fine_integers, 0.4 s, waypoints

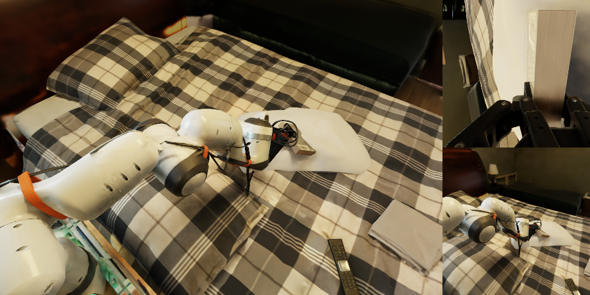R 889 -126 382, 77 -46 -45, -39 22 -89, 28. Camera 117 -393 1230, 48 42 -77, 66 -75 0
88946,-12587,38165,-11477,20003,-12408,2766

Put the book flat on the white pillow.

89030,-12586,38211,-11475,20002,-12412,0
